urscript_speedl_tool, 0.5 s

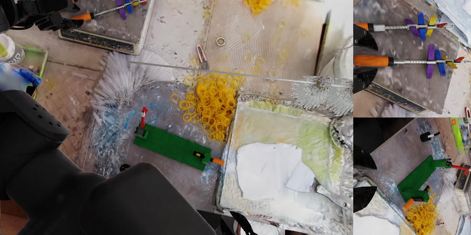R 159 1117 -136, -47 58 67, 82 -1 58, 29. L -321 1067 503, 40 84 36, 28 26 -92, 29. Camera 1229, 0 99 16, 100 0 0

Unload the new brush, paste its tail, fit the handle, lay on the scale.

speedl(in_tool([0.000, 0.000, 0.000, 0.00, 0.00, 0.00]), a=5) # right
rq_move(182) # right
speedl(in_tool([0.031, -0.015, -0.136, 0.00, 0.00, 0.00]), a=5) # left
rq_move(182) # left
